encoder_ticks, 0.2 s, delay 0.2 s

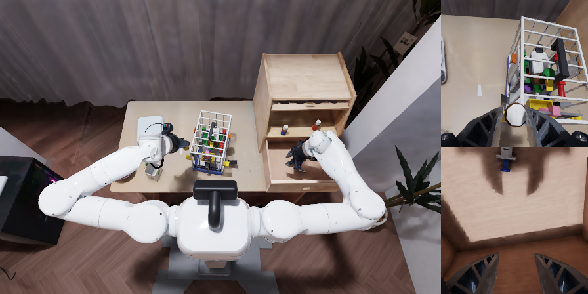R joints 0 -5 -15 -96 -155 -15 -63, 374 -350 141, 14 34 -93, -97 22 -7, 36. L joints -24 -8 12 -140 -154 28 59, 370 158 309, 54 -26 -80, -13 -96 23, 20. Camera -173 -10 1274, 48 -1 -88, 1 -100 1
2045,1992,1882,959,286,1881,1328,36,1779,1954,2188,458,290,2372,2724,20

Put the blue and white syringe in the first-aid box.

1930,1941,1911,1176,251,1961,1313,35,1934,1962,2155,457,304,2135,2936,0
